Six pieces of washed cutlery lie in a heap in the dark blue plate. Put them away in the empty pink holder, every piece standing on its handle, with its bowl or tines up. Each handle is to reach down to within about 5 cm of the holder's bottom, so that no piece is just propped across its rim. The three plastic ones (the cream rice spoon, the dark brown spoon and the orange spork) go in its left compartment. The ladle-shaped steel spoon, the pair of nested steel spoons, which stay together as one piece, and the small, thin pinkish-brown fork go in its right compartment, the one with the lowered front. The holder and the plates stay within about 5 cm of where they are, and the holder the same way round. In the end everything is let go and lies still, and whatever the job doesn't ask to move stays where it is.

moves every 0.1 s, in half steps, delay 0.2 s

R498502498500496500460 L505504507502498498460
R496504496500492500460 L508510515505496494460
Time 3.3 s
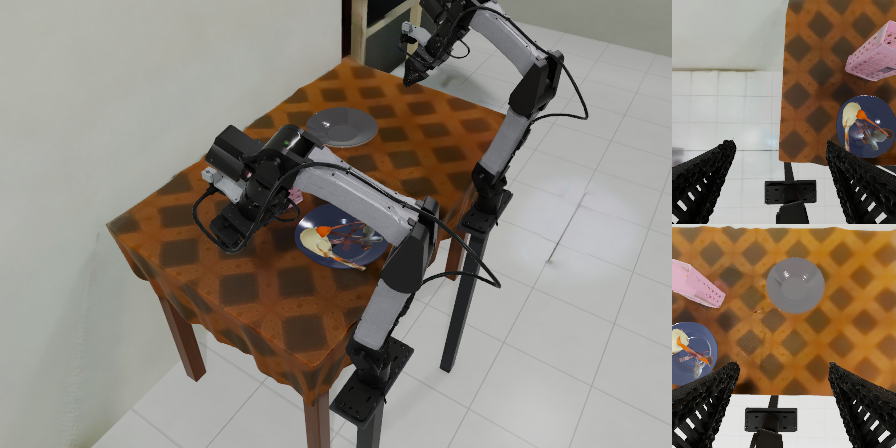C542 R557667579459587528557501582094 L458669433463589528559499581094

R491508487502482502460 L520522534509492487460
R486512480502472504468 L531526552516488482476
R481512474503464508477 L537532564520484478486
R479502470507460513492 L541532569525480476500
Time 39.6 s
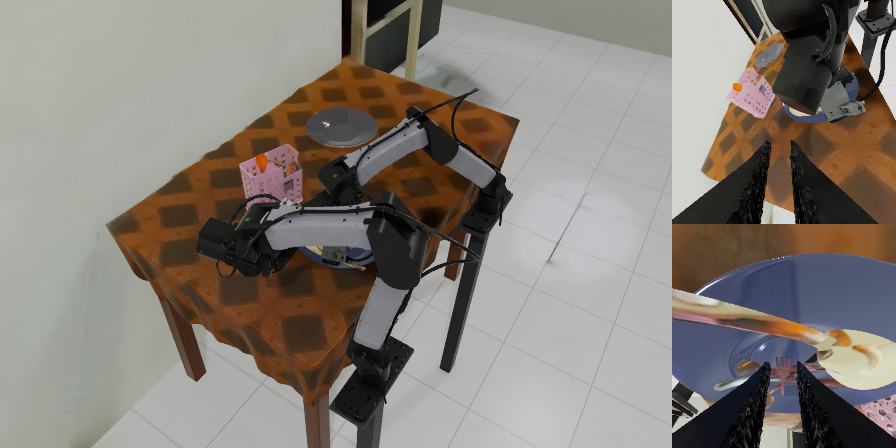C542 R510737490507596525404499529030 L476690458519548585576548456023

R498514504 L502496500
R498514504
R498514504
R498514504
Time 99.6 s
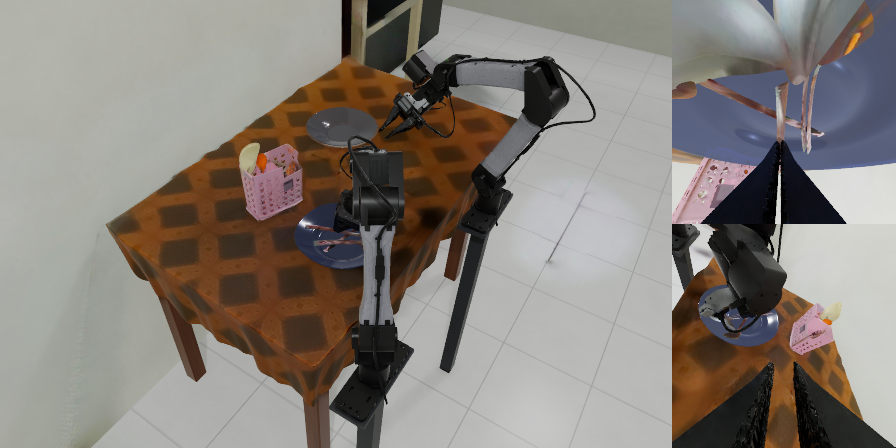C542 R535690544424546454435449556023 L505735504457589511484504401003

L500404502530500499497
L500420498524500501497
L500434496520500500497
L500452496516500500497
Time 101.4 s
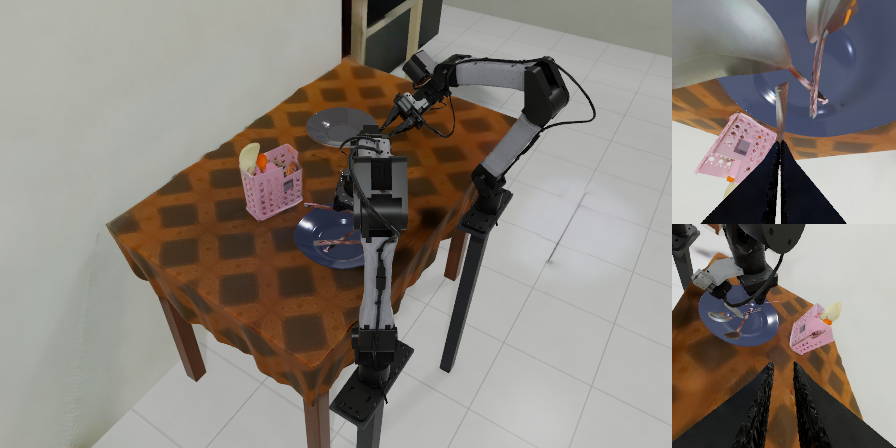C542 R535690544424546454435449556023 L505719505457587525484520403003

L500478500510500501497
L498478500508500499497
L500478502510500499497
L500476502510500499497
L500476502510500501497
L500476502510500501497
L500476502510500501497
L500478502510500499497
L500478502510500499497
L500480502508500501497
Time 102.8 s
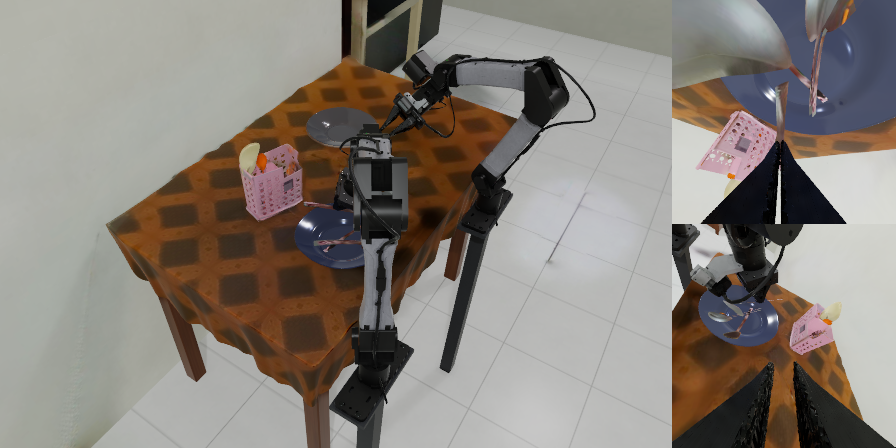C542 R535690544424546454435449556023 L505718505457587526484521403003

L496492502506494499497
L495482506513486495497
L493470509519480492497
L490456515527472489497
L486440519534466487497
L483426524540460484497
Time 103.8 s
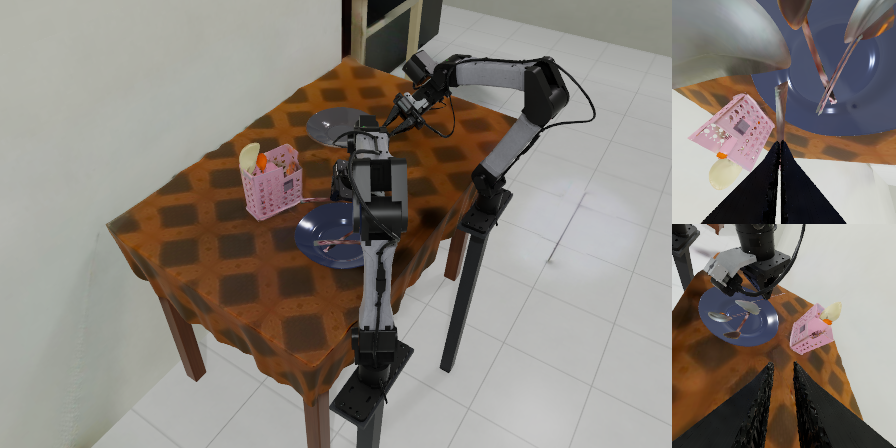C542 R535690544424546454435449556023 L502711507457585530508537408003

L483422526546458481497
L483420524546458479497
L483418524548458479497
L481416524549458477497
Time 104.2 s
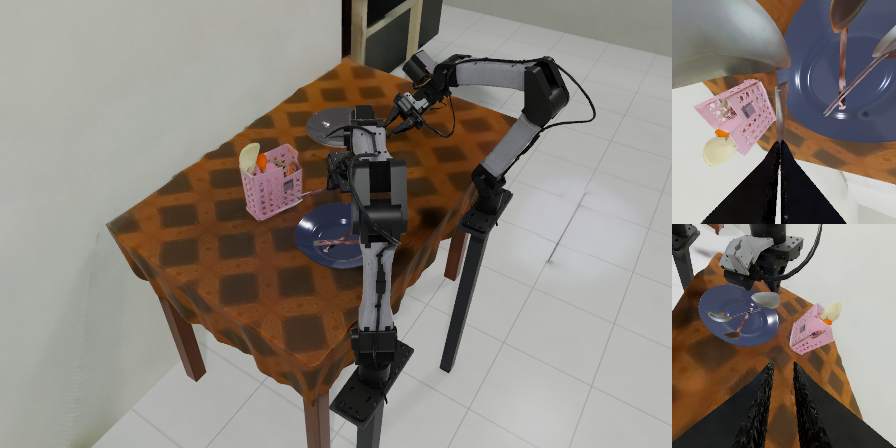C542 R535690544424546454435449556023 L500704509457583535529549418003

L481416524549458477497
L481418528549460477497
L481420528551460477497
L477426532551460475497
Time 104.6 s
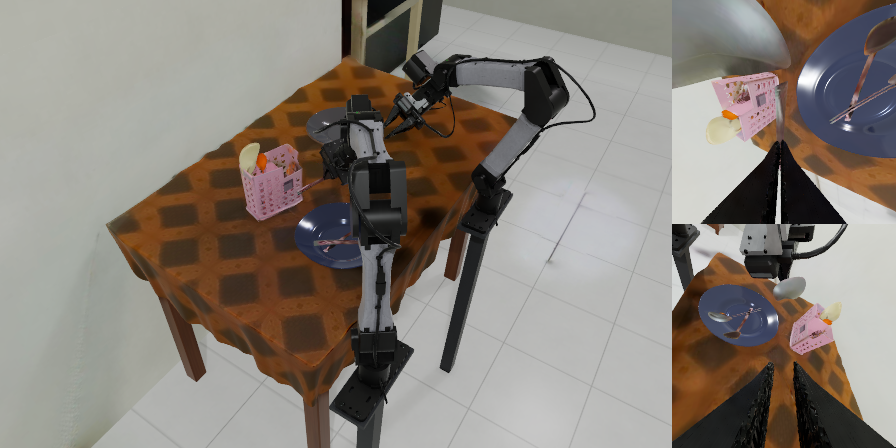C542 R535690544424546454435449556023 L498696512457581541548558435003

L474426535553460475497
L469426545555460476497
L468428553557462476497
L468432559559462476497
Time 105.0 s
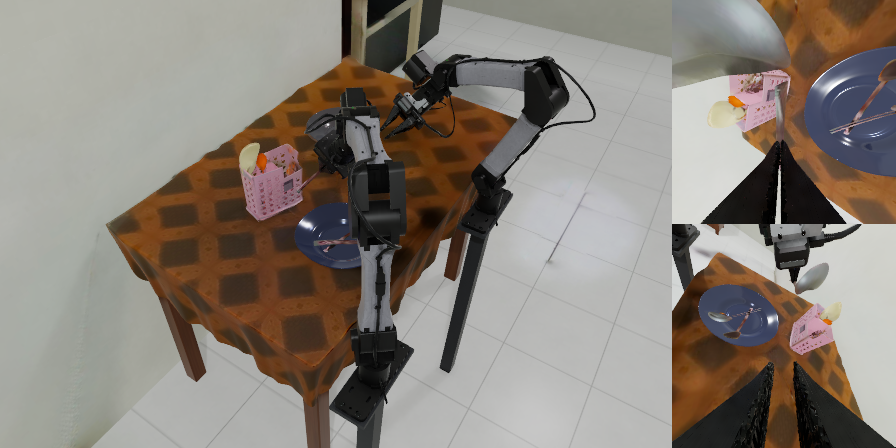C542 R535690544424546454435449556023 L495692513457579544565560454003

L467436563559464476497
L465440565559464476497
L465442567559464476497
L465446569559464474497
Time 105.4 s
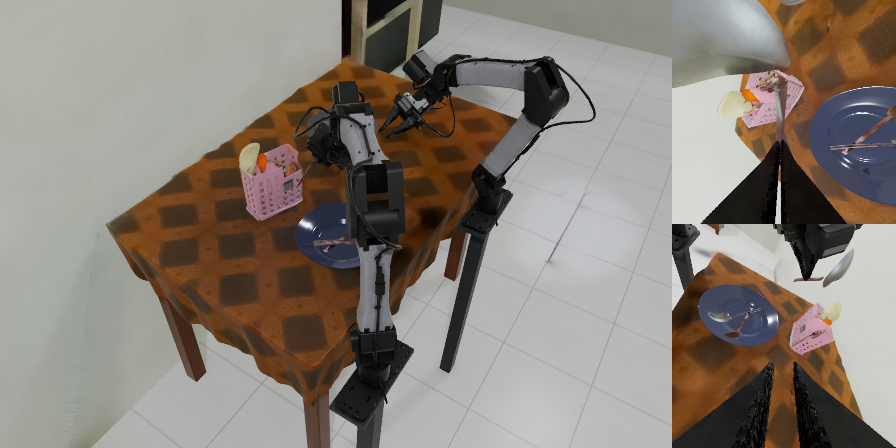C542 R535690544424546454435449556023 L491687517457575550578559479003

L464450571559466474497
L462454572557466474497
L462454572557468474497
L462450572557468474497
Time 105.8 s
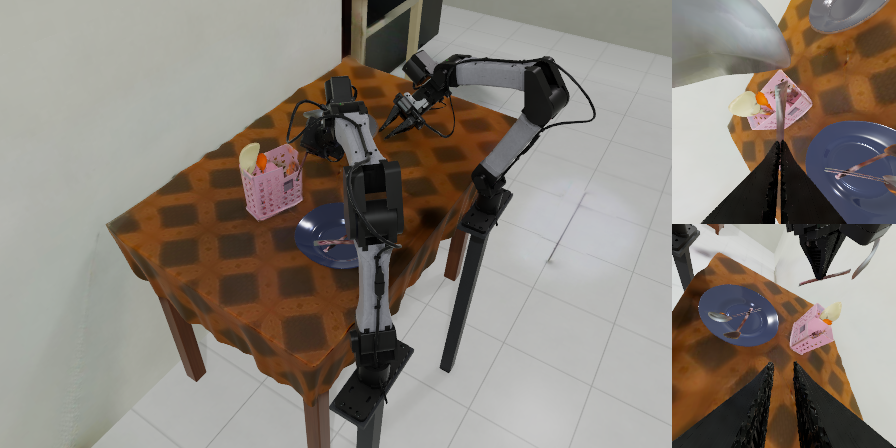C542 R535690544424546454435449556023 L487683521456570556585553501003

L462448570559468474497
L460446570559468474497
L458448572561470472497
L454448576561472474497
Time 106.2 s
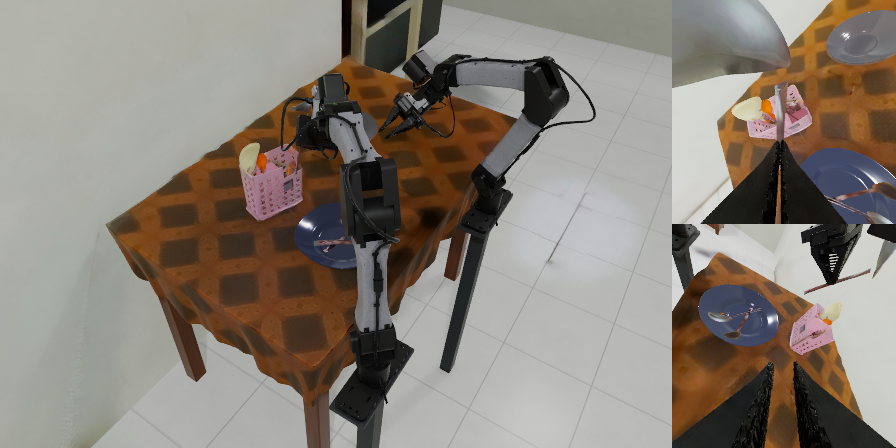C542 R535690544424546454435449556023 L482680527455565561589538526003

L452448577563472474497
L453450580561476478497
L456452576556480482497
L460452570552484485497
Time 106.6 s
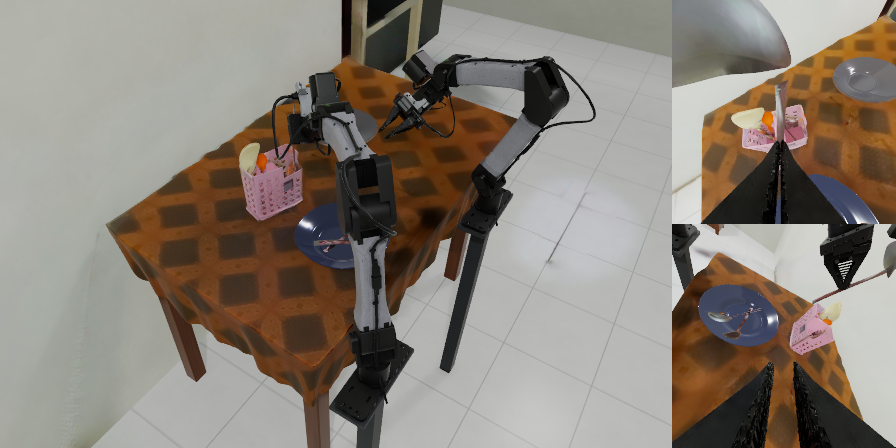C542 R535690544424546454435449556023 L477678533453558566587520545003

L468452559543488491497
L470452551541492494497
L473454549537492496497
L473456547537494496497
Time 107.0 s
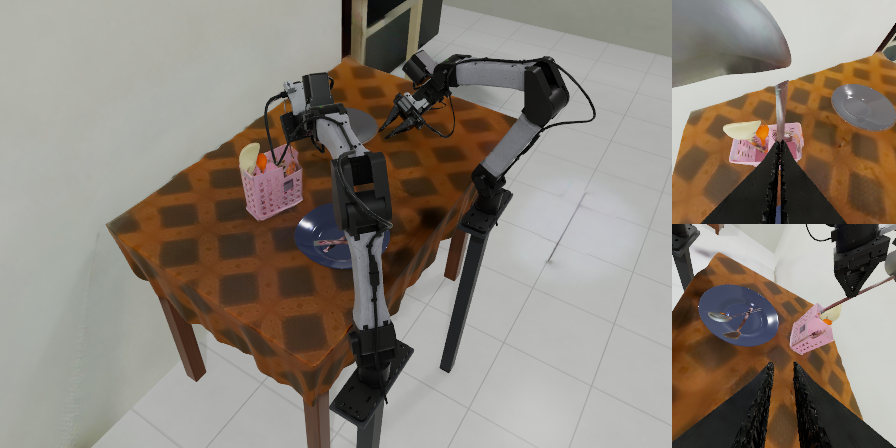C542 R535690544424546454435449556023 L473678539452553570584506553003

L471462547532494497497
L473464543530494497497
L473462541530494499497
L475460542532494499497
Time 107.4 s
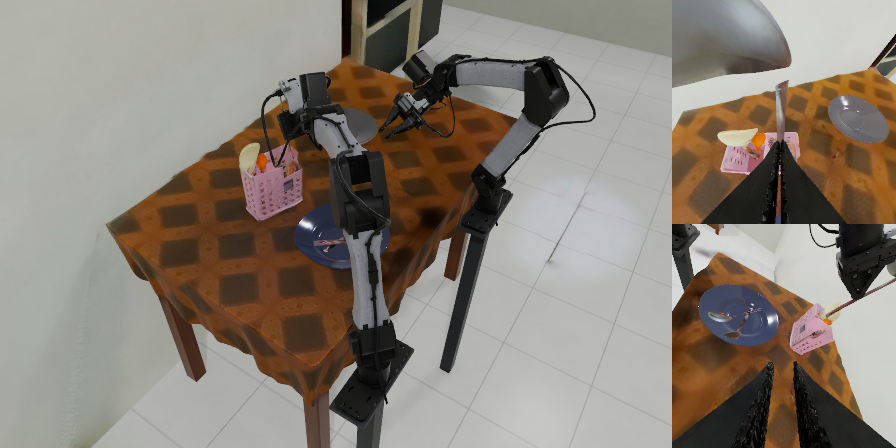C542 R535690544424546454435449556023 L471677542452549572583499556003

L478460536530496501497
L478462534526496501497
L481464530524498503497
L483466528522498504497
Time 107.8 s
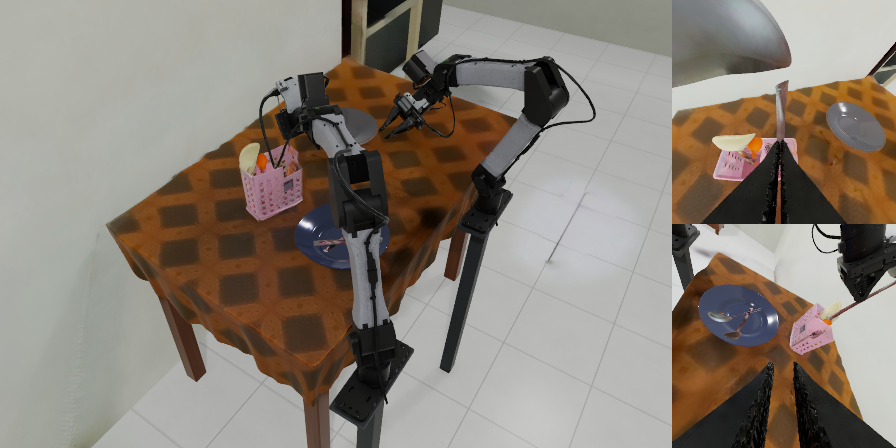C542 R535690544424546454435449556023 L470676543451547573581495558003

L483468526520498504497
L483468526520498504497
L483470526520498504497
L483470526520498504497
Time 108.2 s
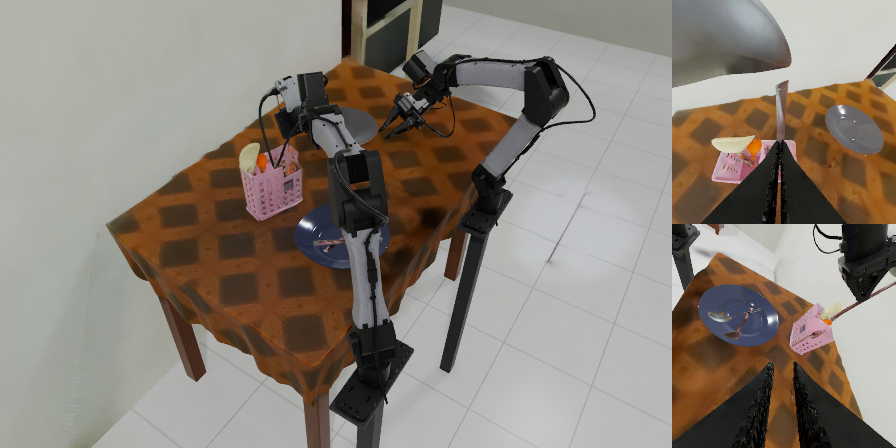C542 R535690544424546454435449556023 L470676544451546574581493558003

L483470526520498504497
L483470526520498504497
L483470526520498504497
L486470523518500504497
L490470517516500504497
L497470512512500503497
L499474510510500503497
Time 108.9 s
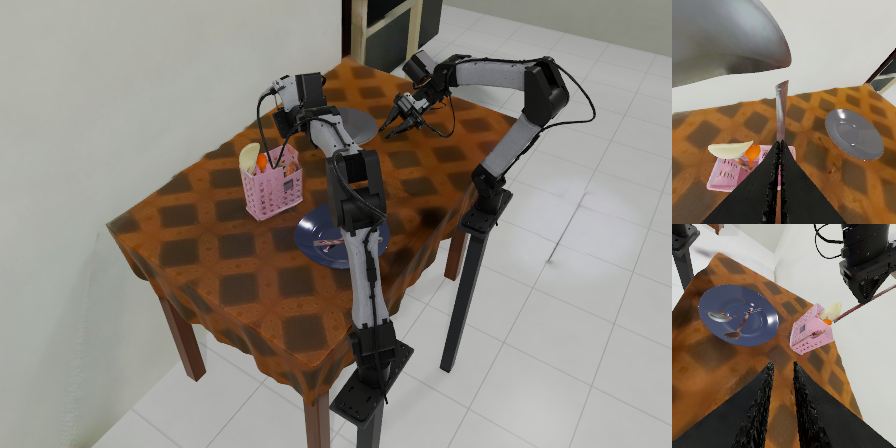C542 R535690544424546454435449556023 L468675546450544575581491559003

L501478508510500503497
L501484508508500503497
L501486508506502503497
L501488506506500503497
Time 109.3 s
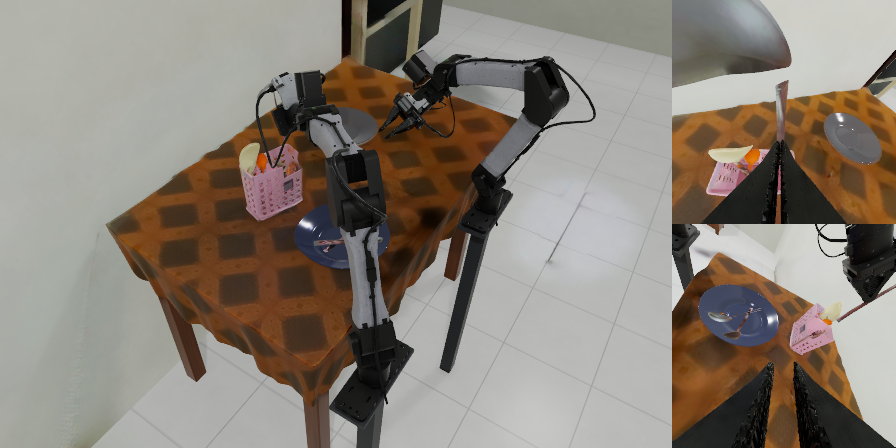C542 R535690544424546454435449556023 L468673546450542576581491558003

L501488506506500503497
L501488506506500503497
L501488506506500503497
L501488506506500503497
L501490506
L502492504
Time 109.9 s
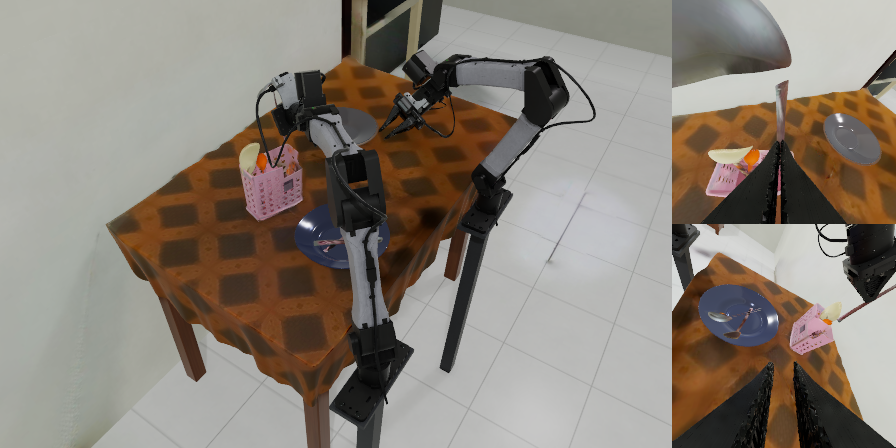C542 R535690544424546454435449556023 L468673546450541576581490558003

L502496504
hold
L504502502
hold
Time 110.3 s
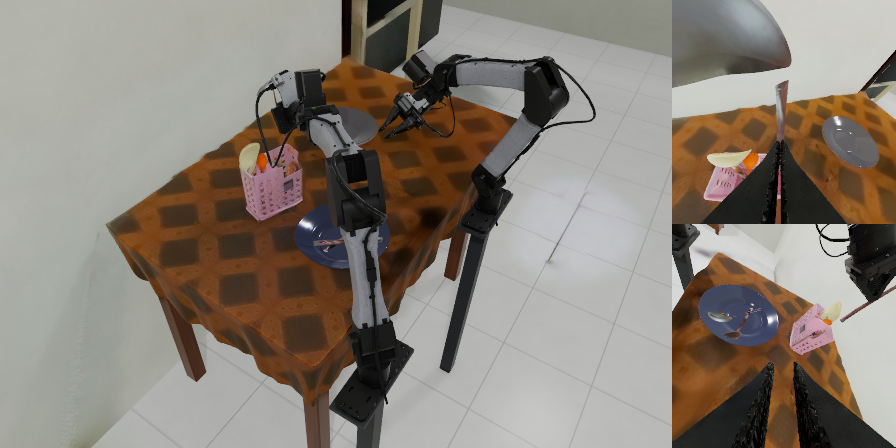C542 R535690544424546454435449556023 L467672547450539577581489558003

L502512498496502500497
L502524496494500497497
L506550497488500497497
L509576495482500496497
L510604497477502493497
L508622499473502493497
L510626501473502493497
L510622501475502493497
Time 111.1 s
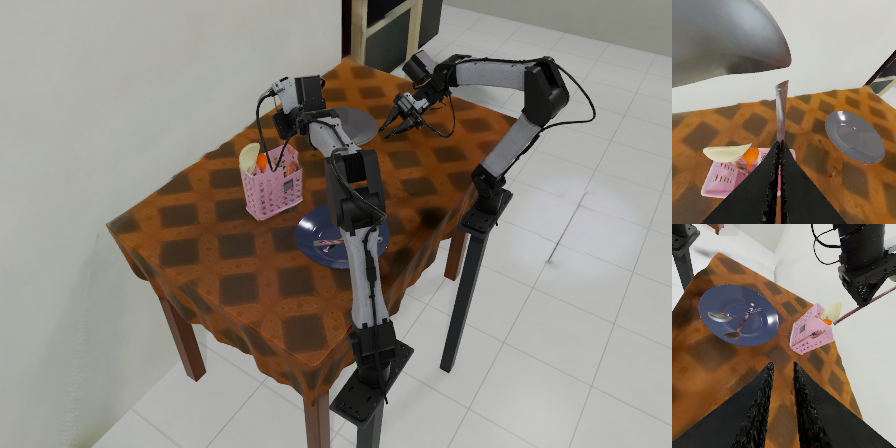C542 R535690544424546454435449556023 L467679547450544575581491559003

L512588499481502494497
L514584499482502496497
L514582499482502496497
L514576499482502496497
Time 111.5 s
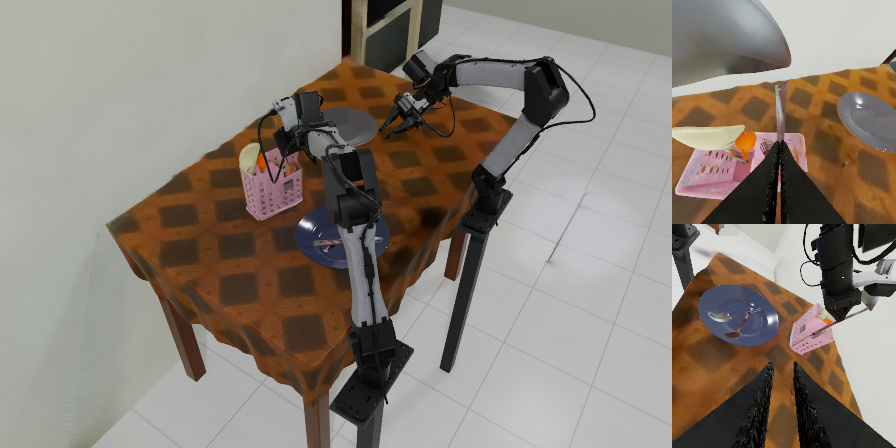C542 R535690544424546454435449556023 L467694548452552570580495559003

L514580497482502496497
L512574497482502496497
L513558495486502497497
L513556495486502497497
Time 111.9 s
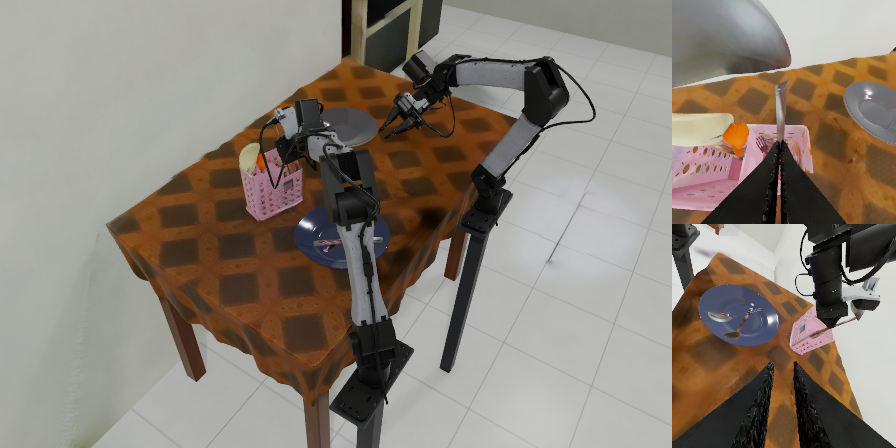C542 R535690544424546454435449556023 L468702549453557568581497559003

L513552495486502497497
L513546495488502497497
L513544495488502497497
L513540495490502497497
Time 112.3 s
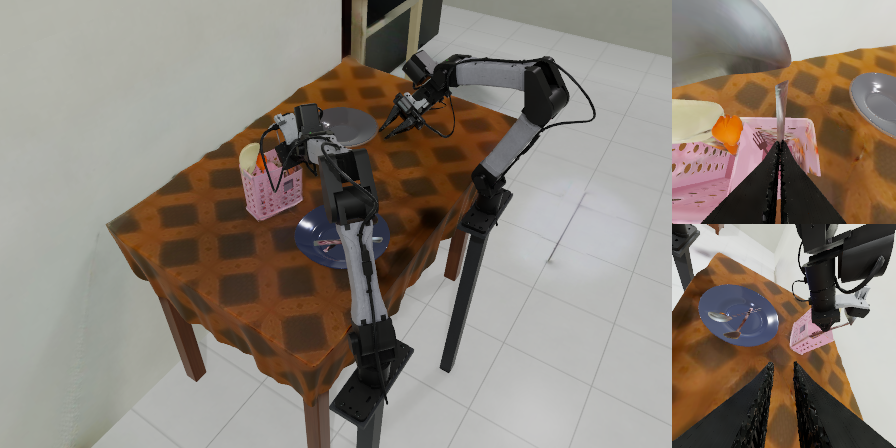C542 R535690544424546454435449556023 L468707549453559566581498559003

L513538495490502497497
L513538495490502497497
L512538497490502497497
L512538497490502497497
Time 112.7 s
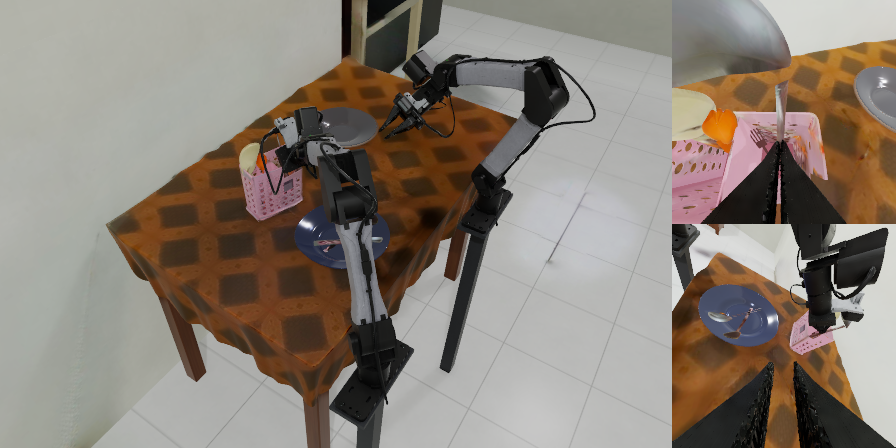C542 R535690544424546454435449556023 L468710549454561564581499559003

L510532497492502497497
L512522497492502499497
L513516495494502499497
L513514495494502499497
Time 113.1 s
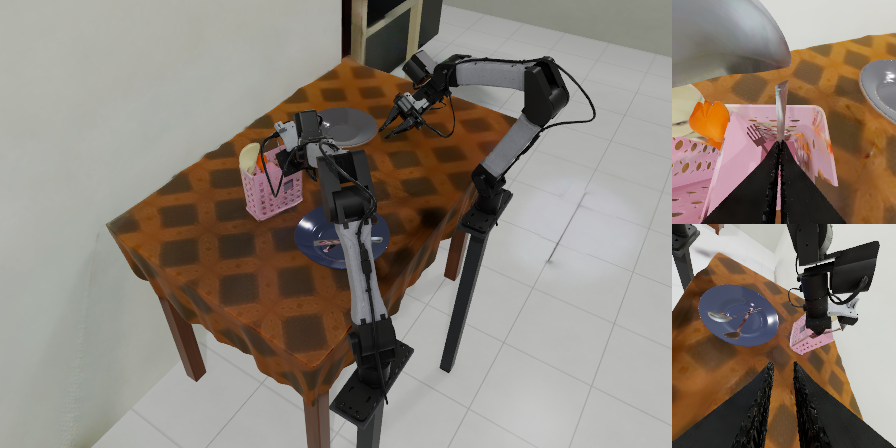C542 R535690544424546454435449556023 L468714549454562563581500559003

L511514495494502499497
L511514495494502499497
L511514495
L511514495
L511514495
L511514495
L509514495
L505514494
L501514492
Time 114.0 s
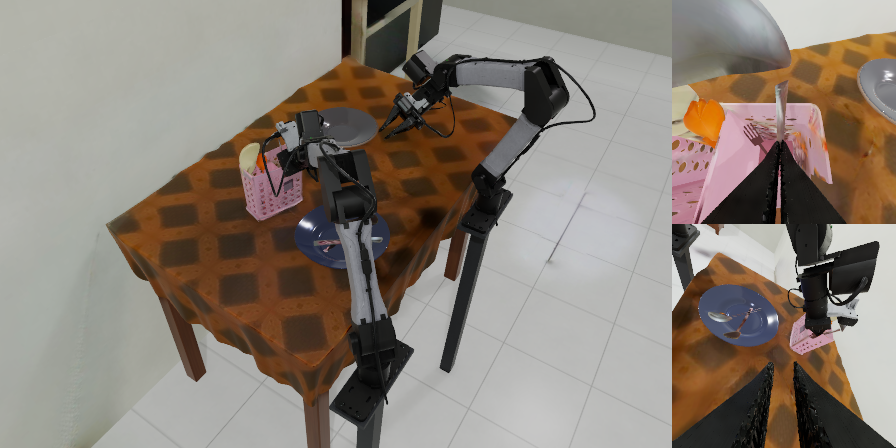C542 R535690544424546454435449556023 L469714549454562563581500559003

L499514492
L499514492
L499514492
L499514492
L499514492
L499514492
L499512494
L499510494
L498506496
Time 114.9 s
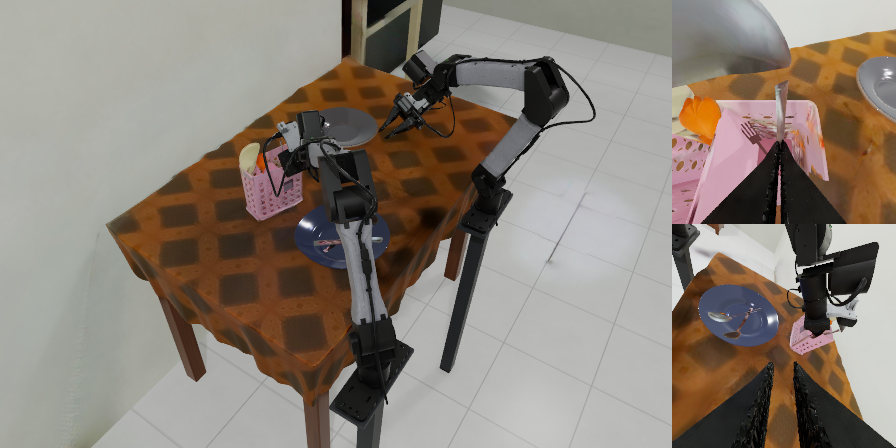C542 R535690544424546454435449556023 L469714549455563563581500558003

hold
hold
hold
hold
